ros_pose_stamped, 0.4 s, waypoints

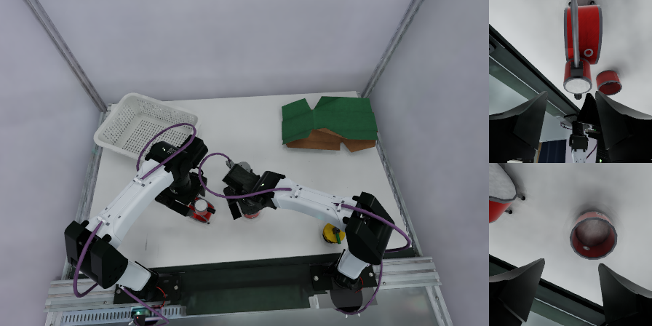R 217 -15 89, 30 21 -93, 39 -92 -8, 77. L 216 145 169, 1 9 -100, 89 -46 -3, 70. Camera -85 13 959, 48 -3 -88, -6 -100 0
right_pose: {position: {x: 0.2168, y: -0.0152, z: 0.0889}, orientation: {x: -0.965, y: -0.188, z: -0.170, w: 0.075}}
right_gripper: {position: 0.0774}
left_pose: {position: {x: 0.2162, y: 0.1449, z: 0.1686}, orientation: {x: -0.855, y: -0.517, z: -0.027, w: 0.034}}
left_gripper: {position: 0.0697}

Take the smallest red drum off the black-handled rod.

right_pose: {position: {x: 0.2143, y: 0.0250, z: 0.1239}, orientation: {x: -0.886, y: -0.288, z: -0.320, w: 0.174}}
right_gripper: {position: 0.0550}
left_pose: {position: {x: 0.2220, y: 0.1406, z: 0.1386}, orientation: {x: -0.842, y: -0.537, z: -0.034, w: 0.024}}
left_gripper: {position: 0.0682}
